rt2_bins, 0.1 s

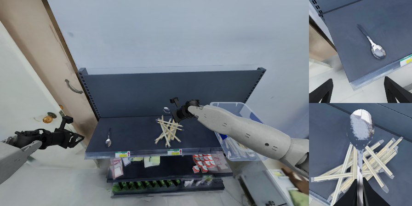R 664 -61 179, 49 29 -82, 50 -87 -1, 7. L 523 479 180, 62 -25 -75, -37 -93 1, 69. Base. Camera 154 62 722, 77 0 -64, 0 -100 0

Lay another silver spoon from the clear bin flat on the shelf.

0 126 150 125 128 128 125 255 128 128 128 128 128 128 57 128 128 128
